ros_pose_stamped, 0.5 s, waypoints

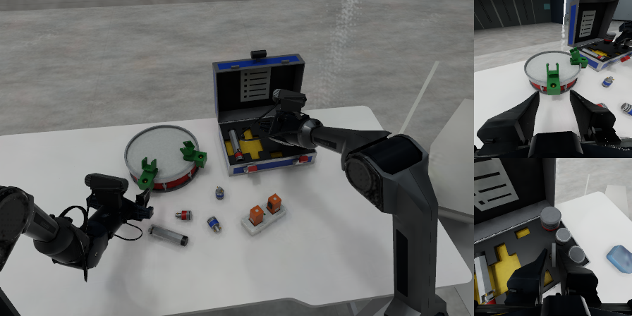R 512 -203 87, 62 -27 -74, -40 -92 -1, 16. L 355 196 86, 87 -28 -41, -30 -95 0, 54. Camera -107 13 723, 65 -8 -76, -10 -99 2
right_pose: {position: {x: 0.5118, y: -0.2028, z: 0.0865}, orientation: {x: 0.912, y: -0.191, z: 0.355, w: 0.071}}
right_gripper: {position: 0.0157}
left_pose: {position: {x: 0.3546, y: 0.1956, z: 0.0863}, orientation: {x: 0.830, y: -0.130, z: 0.537, w: 0.082}}
left_gripper: {position: 0.0541}

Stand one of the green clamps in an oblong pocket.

left_pose: {position: {x: 0.3911, y: 0.1815, z: 0.0685}, orientation: {x: 0.829, y: -0.133, z: 0.536, w: 0.085}}
left_gripper: {position: 0.0481}
